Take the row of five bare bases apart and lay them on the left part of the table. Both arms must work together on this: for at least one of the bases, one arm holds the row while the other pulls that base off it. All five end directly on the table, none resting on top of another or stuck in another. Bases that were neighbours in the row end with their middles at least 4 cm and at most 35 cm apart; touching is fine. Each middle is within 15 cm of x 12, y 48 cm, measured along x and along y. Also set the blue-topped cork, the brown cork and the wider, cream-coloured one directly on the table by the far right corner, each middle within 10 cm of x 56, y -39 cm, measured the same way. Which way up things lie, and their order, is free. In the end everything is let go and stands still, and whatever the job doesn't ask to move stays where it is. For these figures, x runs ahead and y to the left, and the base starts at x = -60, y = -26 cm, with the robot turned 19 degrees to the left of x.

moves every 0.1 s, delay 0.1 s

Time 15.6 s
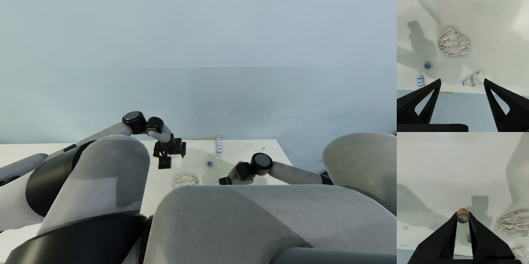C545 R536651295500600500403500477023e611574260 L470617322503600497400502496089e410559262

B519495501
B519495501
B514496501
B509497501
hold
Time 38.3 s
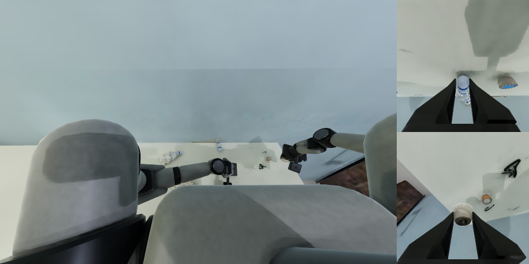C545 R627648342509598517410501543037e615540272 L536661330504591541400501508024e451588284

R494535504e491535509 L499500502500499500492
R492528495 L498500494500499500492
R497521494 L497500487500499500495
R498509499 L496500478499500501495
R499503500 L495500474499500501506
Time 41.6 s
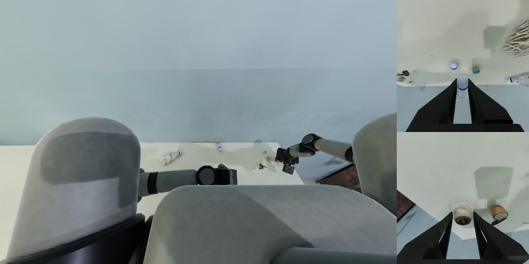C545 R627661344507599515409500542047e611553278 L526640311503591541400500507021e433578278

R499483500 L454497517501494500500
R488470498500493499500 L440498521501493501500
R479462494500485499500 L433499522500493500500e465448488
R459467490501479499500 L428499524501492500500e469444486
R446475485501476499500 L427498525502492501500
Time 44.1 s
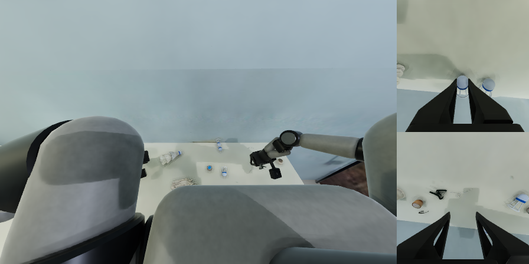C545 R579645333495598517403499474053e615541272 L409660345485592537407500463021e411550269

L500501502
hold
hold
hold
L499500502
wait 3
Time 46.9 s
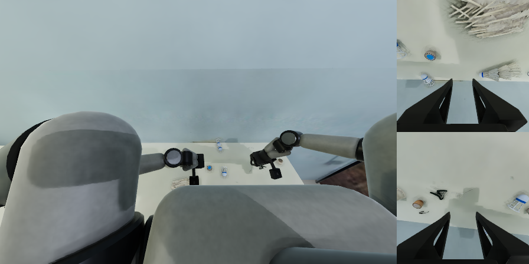C545 R579645333495598517403499474053e615540272 L495639329497591542400500495040e419559274

L571514482499508499500
L569520482499508499500
L559524484499507500505
L551524486500507500505
L533520491500505500500
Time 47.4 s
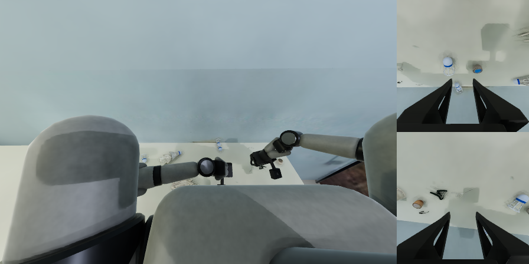C545 R579645333495598517403499474053e615540272 L528647322503591542400501507043e437580282

L521515492499504500500
L510507495
L504503496
L502501496
L501501496
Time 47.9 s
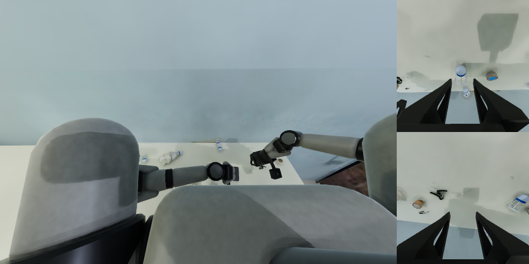C545 R579645333495598517403499474053e615540272 L534652321505591541401500510044e445585282

L501501496
L501501496
L501501496
L501501496
L501501496
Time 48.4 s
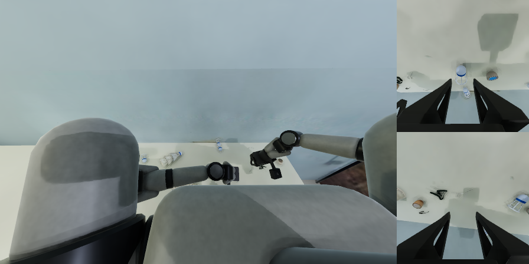C545 R579645333495598517403499474053e615540272 L535652321505591541401500511044e445585282

L500501498
hold
hold
L501505502500499500500
L502509504
L502514506500498500495
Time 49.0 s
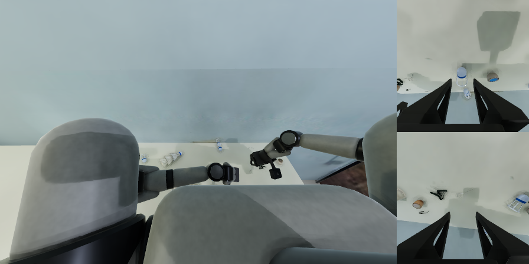C545 R579645333495598517403499474053e615540272 L535654320504591541401500511044e445585282

L503515510500498499495
L502513510500498499495
L501508508
L501504505501499500495
L500502504501499500495
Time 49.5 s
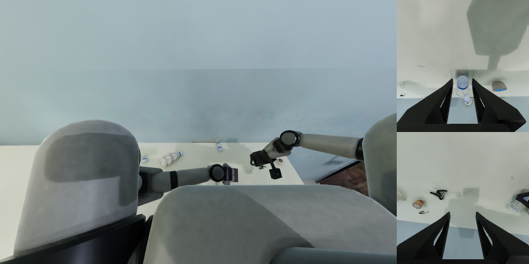C545 R579645333495598517403499474053e615540272 L536660323504591541400500510038e448587282

L500500503500499499492
L500500502500499499492
L499500503500499500492
L499500503500499500492
L499499503500499500492
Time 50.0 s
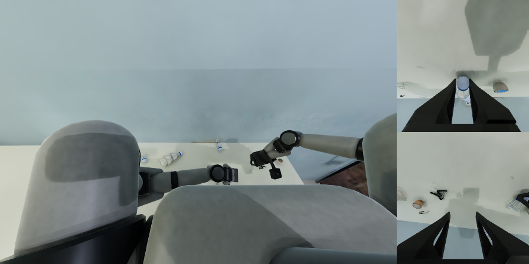C545 R579645333495598517403499474053e615540272 L536661323504591541401500510024e449588282

L499499503500499500492
L499492502500499500492
L499485501500499500495
R493500500 L497470498500499500506
R486500500 L493460497
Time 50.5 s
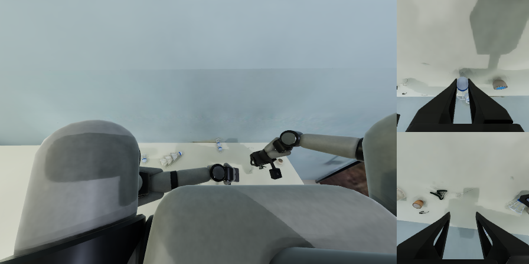C545 R579645333495598517403500474053e615541272 L537657322505591540400501509021e447587282

R468500498 L475460497501498501500
R454500499 L458465496500497501500
R439500499 L438482498500494502500
R433498502 L431494501500493502500
R428500502 L429499501500494502500
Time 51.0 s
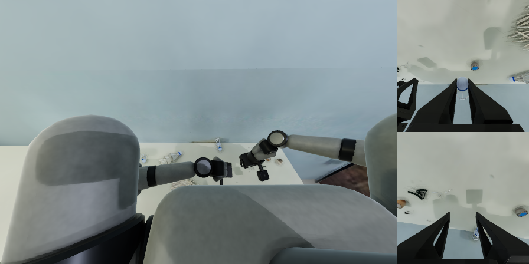C545 R562647331497599515403501475053e612547276 L520642320504591541400502505021e431575279

R428501502 L429497503501493501500
R429506500 L431495505501493501500
R430510499e469544518 L431495505501493502500
R441515497e469542513 L440494505501494501500
R448516498 L449495503500495501500
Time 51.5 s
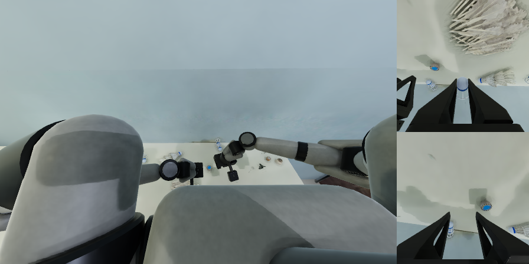C545 R528649331496599517404501473053e600562286 L487642319499591541400501495021e414554268

R465513500 L465495503500496501500
R477509502 L477495504e498476497
R490505501 L491495504e500485501
R497503501 L494496505
R499501502 L498497505
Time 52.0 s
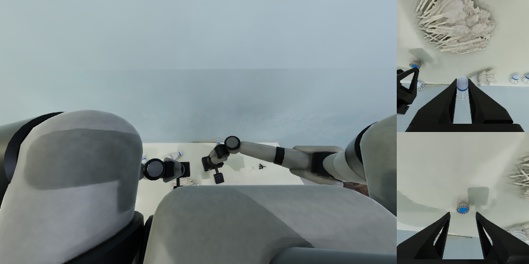C545 R514654330494599516404499473053e591571289 L475641319497592540400500492021e411543265

R501501502 L499498504
R501501502 L499497504
R500501502 L498498504
R500500502 L498498503
R501501502 L498498503
R500501502 L498498504
R499500502 L499497504
R500500502 L499498504
R501501502 L499497504
R500501502 L498498504
R499508506501501500495 L490497504
R498517509501501500495 L483497504501498500500
R496519507500501501493 L464496506501496501500
R494516505 L452495507501494500500
R495509504500500502492 L436495508501493501500
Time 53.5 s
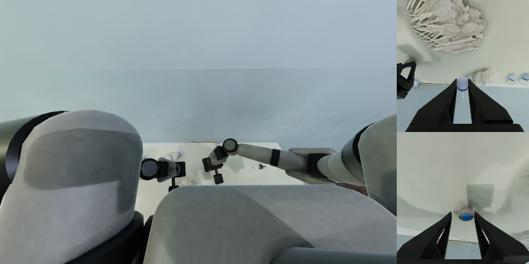C545 R515660332497599517403501474045e589574289 L467640319498592540401502490021e410538262

R497504502500500501492 L430495507501493502500
R497500502500500501492 L426495507501493502500
R498500502500500501492 L427495506501494501500
R499500502500501501492 L427496506501494501500
R499500502500501501492 L428497506500493501500
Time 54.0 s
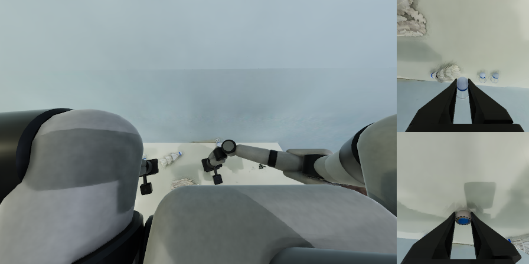C545 R515662332496599516403501474030e588575289 L433640322493591540402501480021e409525256

R499500502500501501492 L430497506500493501500
R498500502500501501495 L431497505501493501500
R498493502500501501495 L434509502500493501500
R499486502500501501506 L437519502500493500500
R501474503 L457535502500494499500
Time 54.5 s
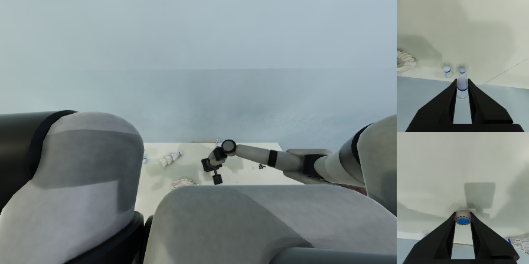C545 R514661332495599516403500474028e588575289 L396641324486591539405499469021e408525256

R507467506 L475546502499494498500
R510473508 L493542500499497498500
R512482507 L502531502
R508492503 L502518503
R503497502 L499511505
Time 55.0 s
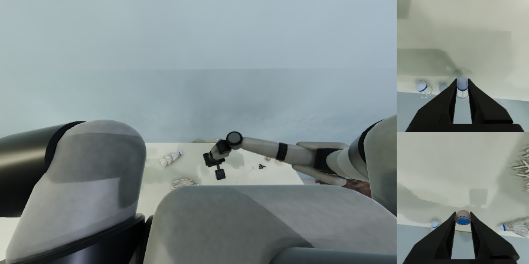C545 R517650333495599516403499474028e593569290 L386659323485592537407500463021e408541262

R499499501 L499504504
R499499501 L500500504
L500499503
L500499503
L500499503
R499499501 L500499503
L500499503
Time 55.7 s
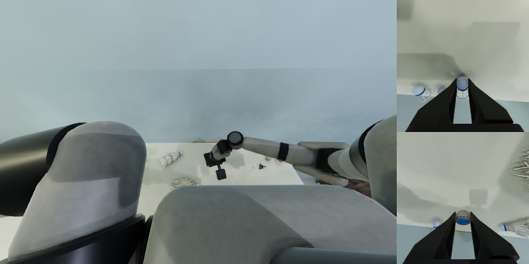C545 R517649333495599516403500474028e593568290 L386661324485592537407500463021e408543262

L499499502
hold
hold
hold
R508499502500501500500 L499498501500500500520
R516499504500503500500 L499498501500500500520
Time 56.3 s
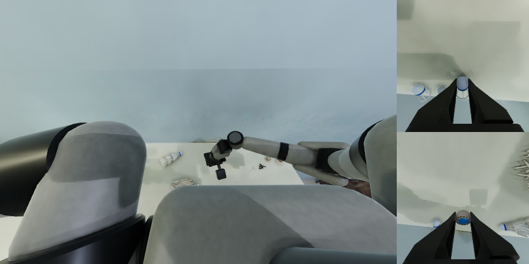C545 R518649334495599516403499475028e594568289 L386661324485591538407500463025e408543262

R533498508500506500500 L500490501501500500513
R544497510500508501500 L500481501
R559497515501511500500 L506466502
R567499517500512500500 L512455505500501501500
R570499516500512500500 L530453511500503501500
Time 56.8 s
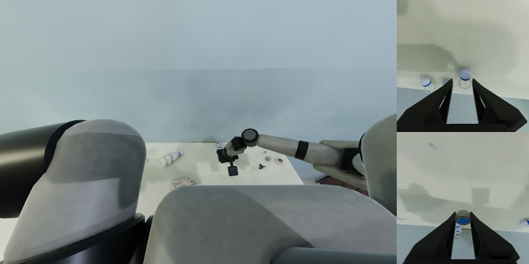C545 R538648338497599516401499487028e602561285 L389653325486591538407501464040e408537261

R570499516500512499500 L544457514500503501500
R571501514500512499500 L558475516500503500500
R570501515500512500500e513490487 L563489517500503500500
R569502515500512500500e510495489 L567498517499504499500
R568506511499512500500 L572500518499504499500
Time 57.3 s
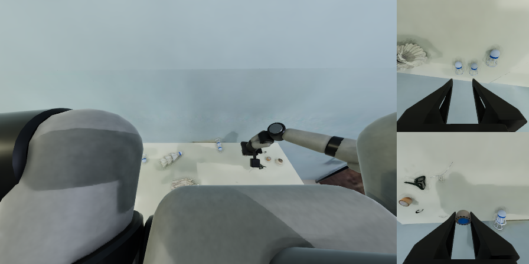C545 R573646349501598519400500509028e611553278 L413639333486591539405499469040e409527259

R559519506498511500500 L570498519500504499500
R552526508500511500500 L571499518500504499500
R528528504500507501500 L571500517500503499500
R504529499 L573499518500504498500
R493523499 L573498518500504498500e510539522
